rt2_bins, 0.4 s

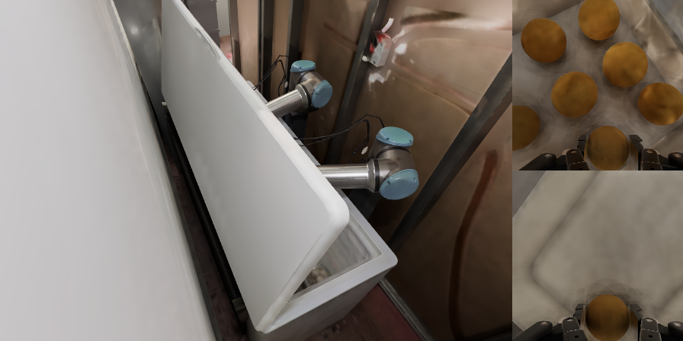R 518 -236 37, 3 -13 -99, -54 83 -12, 50. L 384 104 33, -18 -8 -98, -82 56 11, 47. Camera 769 695 1471, -31 -59 -75, -89 46 0

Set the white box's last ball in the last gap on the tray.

0 126 129 136 128 128 128 239 130 128 136 128 128 128 85
